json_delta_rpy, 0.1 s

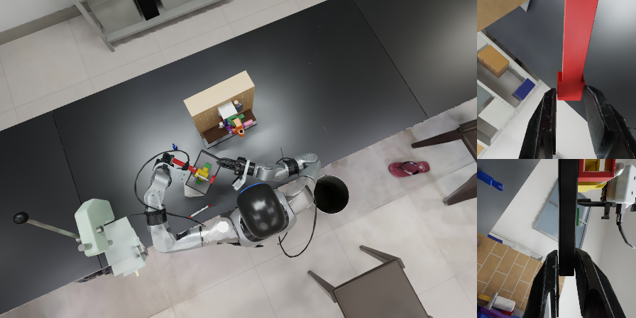R 243 52 187, 61 79 1, -43 32 84, 12. L 335 226 199, 61 -13 -78, -50 70 -51, 21. Camera 17 69 1189, 20 -8 -98, -41 -91 -1

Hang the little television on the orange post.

{"right": {"position": {"x": 0.1, "y": 0.4, "z": -0.2}, "grip": 0.00}, "left": {"position": {"x": -1.4, "y": -1.0, "z": -0.2}, "grip": 0.12}}
